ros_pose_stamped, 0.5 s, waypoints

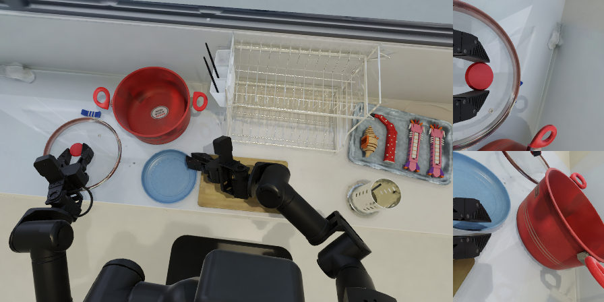R 401 191 39, 32 73 -60, 62 -64 -45, 19. L 366 565 91, 72 37 -59, 46 -89 -1, 48. Camera 147 35 1019, 29 4 -96, 13 -99 0
right_pose: {position: {x: 0.4011, y: 0.1908, z: 0.0395}, orientation: {x: -0.859, y: -0.247, z: -0.287, w: 0.344}}
right_gripper: {position: 0.0186}
left_pose: {position: {x: 0.3655, y: 0.5651, z: 0.0907}, orientation: {x: -0.867, y: -0.208, z: -0.440, w: 0.109}}
left_gripper: {position: 0.0478}

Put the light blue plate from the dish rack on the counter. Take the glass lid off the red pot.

right_pose: {position: {x: 0.4005, y: 0.1911, z: 0.0389}, orientation: {x: -0.860, y: -0.248, z: -0.286, w: 0.342}}
right_gripper: {position: 0.0200}
left_pose: {position: {x: 0.3650, y: 0.5635, z: 0.0537}, orientation: {x: -0.868, y: -0.205, z: -0.441, w: 0.104}}
left_gripper: {position: 0.0743}
